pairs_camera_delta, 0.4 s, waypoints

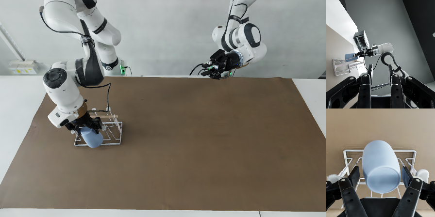R -334 106 836, -2 59 81, -100 4 -5, 76. L 173 -160 770, -87 34 -37, -4 -78 -63, 32. Camera 883, 2 -59 -81

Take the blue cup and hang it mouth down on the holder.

R: position x=-12 y=-46 z=-61 rotation rx=+0.2 ry=+0.0 rz=+0.1 grip=+1 | L: position x=+0 y=+0 z=+0 grip=+1
